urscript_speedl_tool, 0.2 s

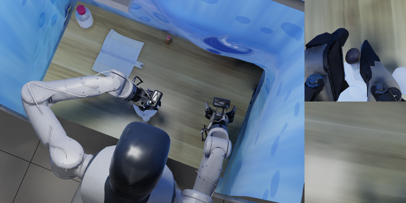R 301 1826 320, 16 57 81, 98 -1 -19, 121. L 19 1819 312, 72 63 -28, -41 7 -91, 9. Camera 2041, 0 98 18, 100 0 0

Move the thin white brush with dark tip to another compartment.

speedl(in_tool([0.000, 0.000, 0.000, 0.00, 0.00, 0.00]), a=5) # right
rq_move(0) # right
speedl(in_tool([-0.072, 0.005, 0.045, 0.00, 0.01, 0.01]), a=5) # left
rq_move(255) # left
